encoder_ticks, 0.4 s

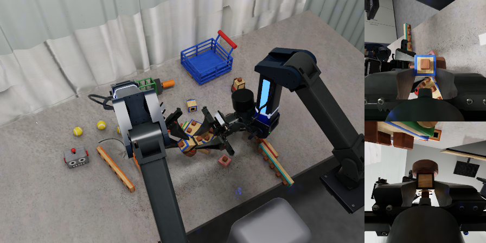R joints 19 142 47 79 -67 -26, 319 27 129, 4 99 -9, -98 3 -18, 31. L joints -10 134 96 -75 46 20, 325 69 161, -43 -65 -63, 14 64 -76, 31. Camera -169 354 1037, 51 -29 -81, -51 -86 -1
2268,3663,2586,2949,1281,1751,31,1935,3571,3145,1194,2568,2274,31

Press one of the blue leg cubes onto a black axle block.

2268,3663,2586,2949,1281,1751,0,1931,3576,3145,1205,2571,2267,0
